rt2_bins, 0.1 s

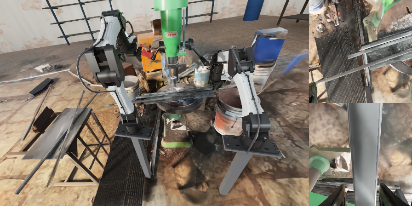R 473 -183 -2, -3 2 -100, -96 -28 2, 37. L 271 325 318, 47 0 -88, -2 -100 -1, 98. Camera -418 -6 569, 75 25 -62, 23 -97 -12

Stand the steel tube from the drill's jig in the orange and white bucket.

0 129 129 128 129 126 128 255 128 128 128 128 128 128 0
